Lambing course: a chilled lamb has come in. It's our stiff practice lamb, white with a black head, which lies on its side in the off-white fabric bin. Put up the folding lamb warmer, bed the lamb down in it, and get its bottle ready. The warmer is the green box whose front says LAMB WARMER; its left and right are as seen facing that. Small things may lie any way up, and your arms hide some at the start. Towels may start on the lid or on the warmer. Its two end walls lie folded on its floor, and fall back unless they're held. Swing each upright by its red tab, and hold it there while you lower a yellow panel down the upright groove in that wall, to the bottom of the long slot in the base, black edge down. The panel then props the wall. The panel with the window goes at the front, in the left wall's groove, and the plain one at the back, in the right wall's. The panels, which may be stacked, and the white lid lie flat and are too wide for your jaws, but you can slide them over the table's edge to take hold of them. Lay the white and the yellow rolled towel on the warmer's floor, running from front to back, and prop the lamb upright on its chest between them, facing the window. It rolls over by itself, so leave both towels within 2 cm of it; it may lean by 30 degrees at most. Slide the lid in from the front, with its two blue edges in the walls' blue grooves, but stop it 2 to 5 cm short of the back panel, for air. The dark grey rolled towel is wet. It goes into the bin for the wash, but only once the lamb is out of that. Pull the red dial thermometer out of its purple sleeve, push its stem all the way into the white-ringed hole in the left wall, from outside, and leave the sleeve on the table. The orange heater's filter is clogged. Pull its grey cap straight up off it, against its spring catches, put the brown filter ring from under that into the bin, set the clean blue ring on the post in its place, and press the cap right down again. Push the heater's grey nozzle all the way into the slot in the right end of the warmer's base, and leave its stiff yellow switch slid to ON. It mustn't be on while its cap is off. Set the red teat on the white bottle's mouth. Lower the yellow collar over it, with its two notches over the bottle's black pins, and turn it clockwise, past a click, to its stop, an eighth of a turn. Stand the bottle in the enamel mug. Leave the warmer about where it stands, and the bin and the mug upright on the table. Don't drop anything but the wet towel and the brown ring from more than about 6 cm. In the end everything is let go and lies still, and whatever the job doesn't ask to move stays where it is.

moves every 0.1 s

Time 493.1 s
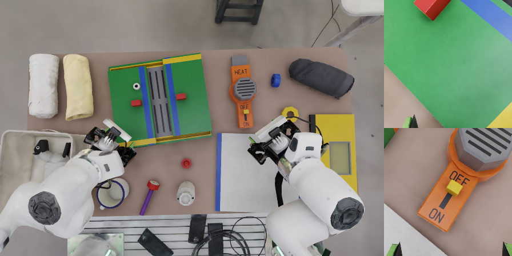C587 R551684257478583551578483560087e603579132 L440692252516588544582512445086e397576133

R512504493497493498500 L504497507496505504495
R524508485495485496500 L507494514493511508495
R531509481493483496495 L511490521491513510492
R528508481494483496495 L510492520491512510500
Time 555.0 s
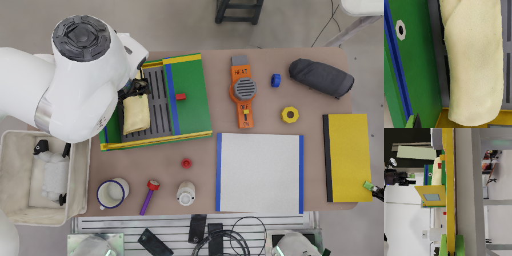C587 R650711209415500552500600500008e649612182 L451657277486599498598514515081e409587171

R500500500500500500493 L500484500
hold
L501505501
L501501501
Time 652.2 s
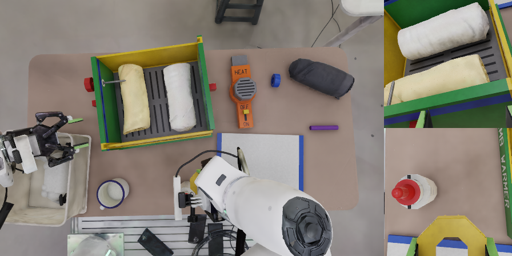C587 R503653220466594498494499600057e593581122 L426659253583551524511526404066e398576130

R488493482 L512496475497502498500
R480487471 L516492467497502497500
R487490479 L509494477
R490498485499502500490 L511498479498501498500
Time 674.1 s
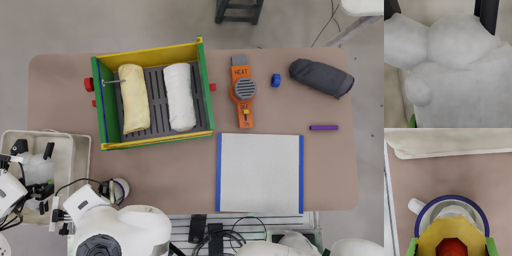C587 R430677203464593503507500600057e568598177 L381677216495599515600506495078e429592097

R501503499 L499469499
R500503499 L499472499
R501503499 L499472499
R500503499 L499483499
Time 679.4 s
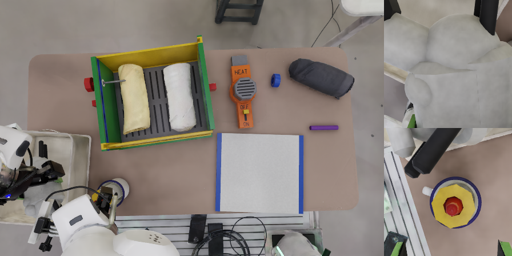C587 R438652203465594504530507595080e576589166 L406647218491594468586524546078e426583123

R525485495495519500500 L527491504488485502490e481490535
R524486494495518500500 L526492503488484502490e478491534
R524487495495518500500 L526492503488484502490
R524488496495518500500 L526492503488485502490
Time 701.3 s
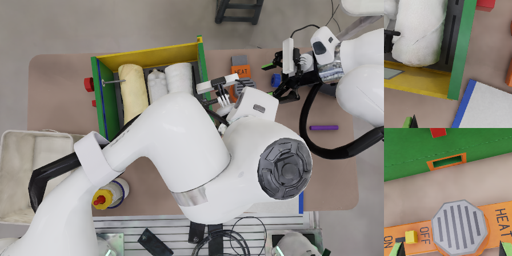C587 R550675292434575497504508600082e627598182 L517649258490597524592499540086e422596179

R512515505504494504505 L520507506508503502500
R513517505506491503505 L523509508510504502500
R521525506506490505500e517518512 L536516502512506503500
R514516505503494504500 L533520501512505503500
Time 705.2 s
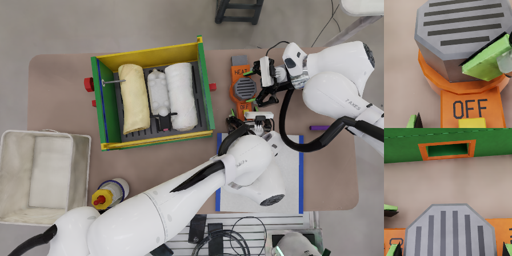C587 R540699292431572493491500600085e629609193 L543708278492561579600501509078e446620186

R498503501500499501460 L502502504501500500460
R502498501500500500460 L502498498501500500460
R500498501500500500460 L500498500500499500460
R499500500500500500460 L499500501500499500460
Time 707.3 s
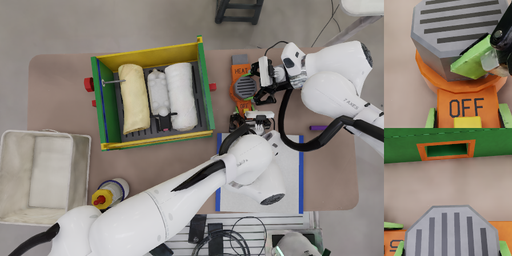C587 R540699292431572493491500600075e629609194 L544708278492560580600500509051e446621187

R500484500
R500479500
R500479500
R499491501
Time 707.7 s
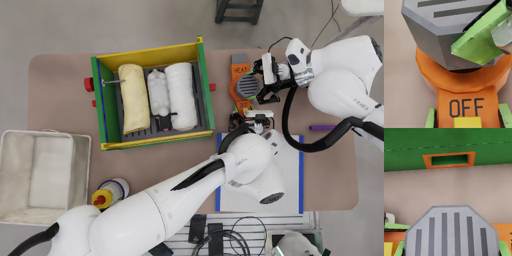C587 R541692292431572493490501600075e629607192 L543708279492560580600500510051e446621187

R498494501 L501500498
R498492502 L501500498
R499490502 L501501498
R499491502 L501501498
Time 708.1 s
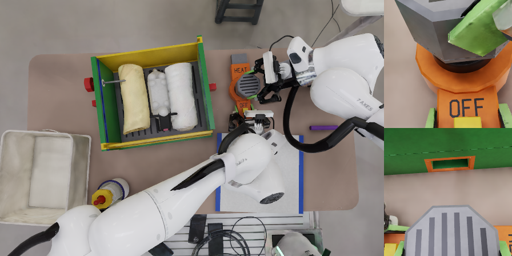C587 R541689292431572492490501599075e629606191 L543708279492560580600500510051e446621187

R498492502 L501500498
R498491502 L501500498
R498492502
R499495502
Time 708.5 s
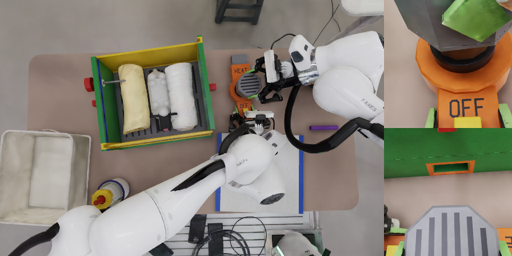C587 R541687292431572492490501599075e628605190 L543708278492560579600501510051e446621187

R499498502
R498499503
R498499503
R498499503
R498499503
R498500502
hold
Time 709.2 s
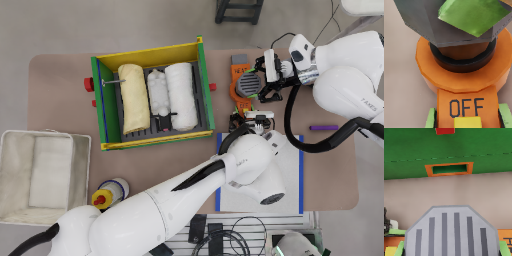C587 R540686292431572493490501600075e628605190 L543708278492560579600501509051e446621187

hold
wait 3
R515500501
R530500502
R540499501
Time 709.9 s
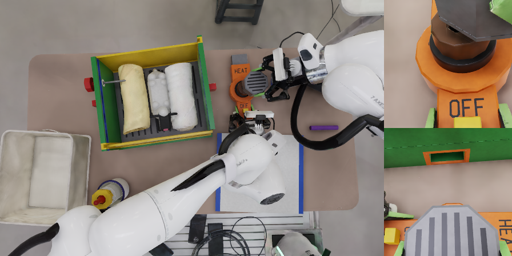C587 R548687293431572494491500600075e630605189 L543708278492560579600501509051e446621187

R525498499
R520500495 L501500500500500500520
R526502491 L501500500500500500521
R539503489 L500500500500500500521
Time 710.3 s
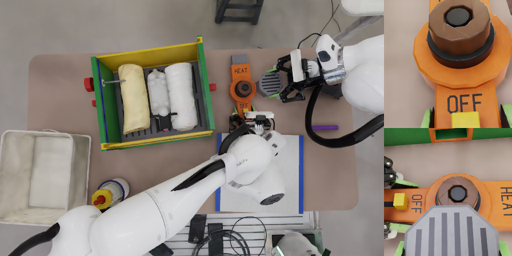C587 R560687292431572493491500600075e634604186 L544709277492561579600501509062e446621187

R525500492 L499497503501499500514
R516503486 L499496503501499500505
R516506479 L500498501
R528508474
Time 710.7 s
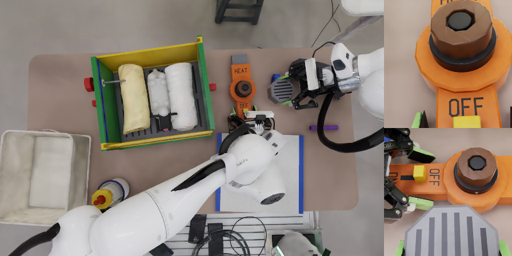C587 R569689286431572493490500600075e637601181 L543708278492560579600501510072e446621187

R520504482
R515505482
R517507479
R527509473
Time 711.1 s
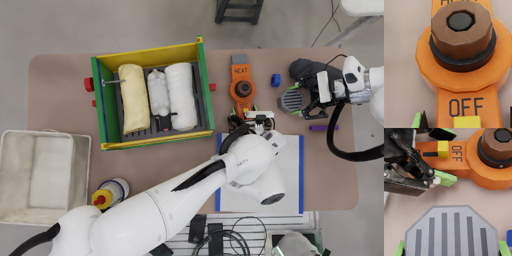C587 R578692279431572493490500600075e639598174 L543708278492560579600501510072e446621187

R517505482
R509509487e498494492 L500486498495500500500
R506515489 L500471496490501499500
R513521486 L499459495487501499500
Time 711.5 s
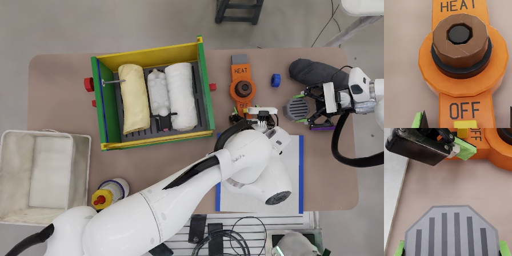C587 R583697273431572493490500600075e639596171 L544700277493567574600500509072e444619187

R509512492 L498476497492500500500
R503511497 L499489508492500500500
R498516500 L500490519489500499500
R499523499 L498477529486500498500
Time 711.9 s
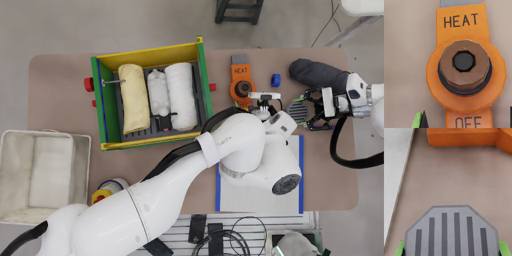C587 R584703272431572493491500600075e641598171 L543692283494577564600500509072e442619189

R501519500 L497488530489501499500
R502512500 L501509525493501500500
R500507499 L503523520497500500500
R499507499 L501520517
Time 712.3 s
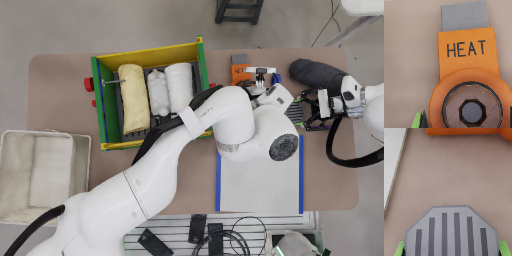C587 R584708272430572493491500600075e643600173 L541696293494582557600500509072e443628193

R500505499 L502509508
R501503500 L503502502501501500460
L502498500500500500460
L501498499500500500460
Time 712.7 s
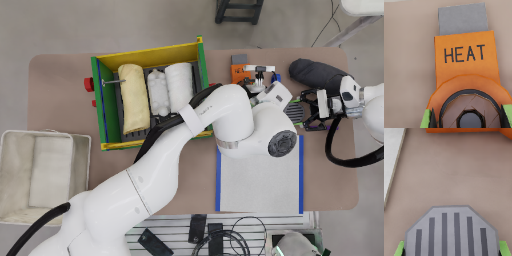C587 R584709272430572493491500600075e643601174 L542697294495582557600500509054e444631194

L501499499500500500460
L501500499500500500460
L501500499500500500460
L501500499500500500460
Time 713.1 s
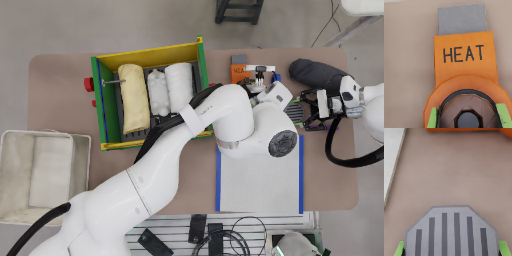C587 R584709272431572493490500600075e643601174 L542697294494582557600500509048e445631193

L500500499500500500460
hold
hold
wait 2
L500492500
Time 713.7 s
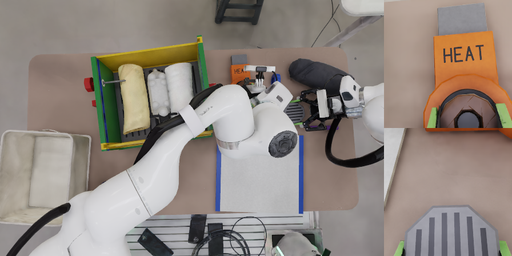C587 R584709272431572493490500600075e643601174 L542697294495582557600500509048e445631193

L500486500
L500482500
L500490500
L500495501
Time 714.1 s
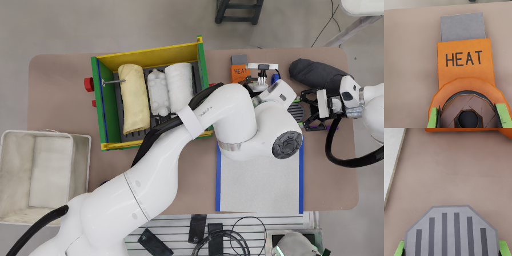C587 R584709272431572493490500600075e643601174 L542692294495582557600500509048e444629192

L500495501
L500491501
L500490500
L500491500
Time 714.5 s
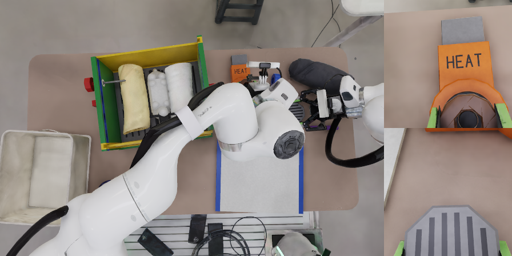C587 R584709272431572493490500600075e643601174 L542689294495582557600500509048e445628192

L500492500
L499495500
L499497500
hold
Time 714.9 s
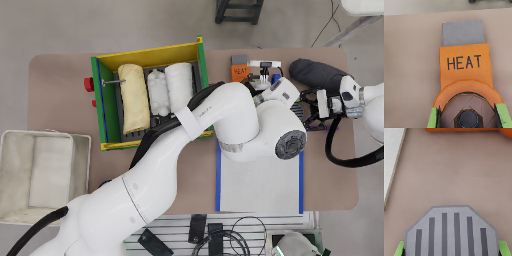C587 R584709272431572493490500600075e643601174 L542687294495582557600500509048e445628192

hold
hold
R500500499500501500514 L494486498499502503490
R500500499500501500512 L488473495498503505490
R500500499500501500512 L484463493498502505490
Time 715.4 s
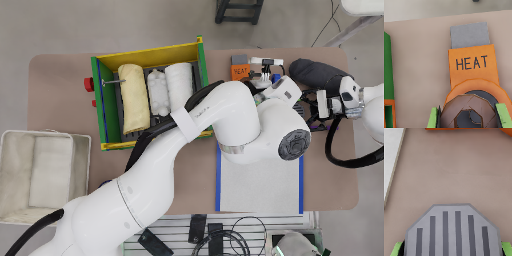C587 R585709271431572493491501600084e643601174 L539680293492583556600505506048e443625191

R500499500501500501506 L490478495498501503490
R499497501 L491484495498502503490
R499498501 L490479495498503504490
L485465493498502505490
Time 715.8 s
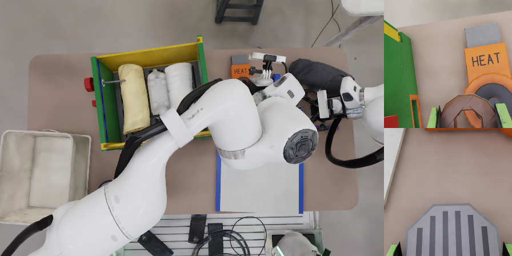C587 R585709272430572494491500600087e643600173 L534670291490584554599510503048e441619190

L490475494498501503490
R513480501 L486476493498502504490
R527461502 L478468492497504506490
R522454506499501492500 L463456486496503507490
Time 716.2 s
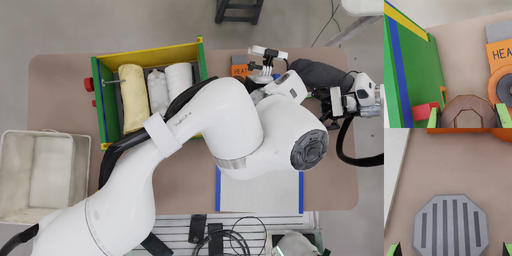C587 R592699273431572495492500600087e641597170 L527657287485585551598518499048e437612187

R504465510499502485500 L459459483495502507490
R485483513499502483500 L462483486496502505490
R488490511500502486500 L466494489497501503490e475472486
R495495509500502489500 L467495488497501503490e476472482
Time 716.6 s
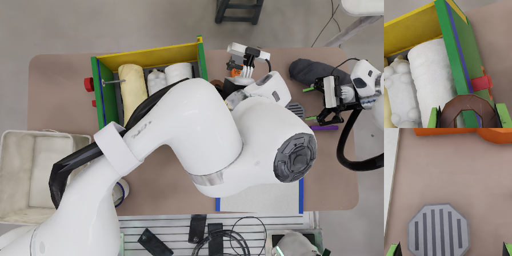C587 R588691277448585496495502600087e629590168 L511648281480586547597525496048e427600182

R498497506500501493500 L480495492
R493495507499501491500 L481498493499501501490
R494496509499502489500 L474505492498500502490
R490494511500501487500 L462503489498500502490
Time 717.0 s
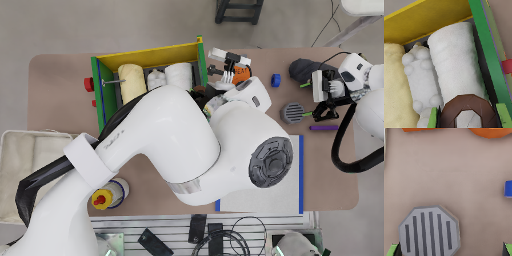C587 R585689280460592496497503600087e624589170 L500648278477587544596528495048e421593176

R494496506500501492500 L477497492
R497499507500502492500 L480501492499501500490
R497500510499502490500 L475505492497500501490
R488497513499501487500 L464503491497500502490
